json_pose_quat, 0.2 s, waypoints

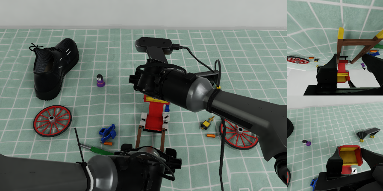R 438 2 110, 64 -10 -76, -16 -99 -1, 72. L 251 34 50, 54 -7 -84, 13 99 0, 72. Camera 12 52 577, 63 -1 -77, -1 -100 1
{"right": {"position": [0.438, 0.002, 0.110], "rotation": [0.022, 0.935, -0.079, 0.345], "gripper": 0.072}, "left": {"position": [0.251, 0.034, 0.050], "rotation": [0.284, 0.062, 0.957, -0.017], "gripper": 0.072}}

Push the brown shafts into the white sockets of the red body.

{"right": {"position": [0.438, 0.003, 0.110], "rotation": [0.022, 0.935, -0.079, 0.344], "gripper": 0.032}, "left": {"position": [0.253, 0.035, 0.045], "rotation": [0.284, 0.072, 0.956, -0.011], "gripper": 0.031}}
